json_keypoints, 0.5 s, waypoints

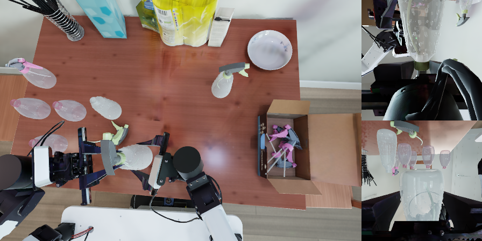R 291 8 199, 16 95 -28, -99 16 -1, 72. L 289 19 308, 23 -97 -7, 97 23 0, 28. Camera 310 -146 713, 18 7 -98, 6 -100 -6
{"right": {"points": [272.0, -105.5, 232.0, 336.4, 0.8, 199.5, 245.7, 15.7, 198.5]}, "left": {"points": [260.9, 135.7, 316.8, 312.0, 24.8, 308.3, 265.3, 13.7, 308.2]}}

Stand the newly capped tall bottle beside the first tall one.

{"right": {"points": [268.7, -104.6, 229.9, 304.6, 7.9, 196.8, 253.5, 12.8, 197.8]}, "left": {"points": [258.0, 134.0, 313.8, 289.1, 18.1, 304.5, 269.5, 14.5, 304.8]}}
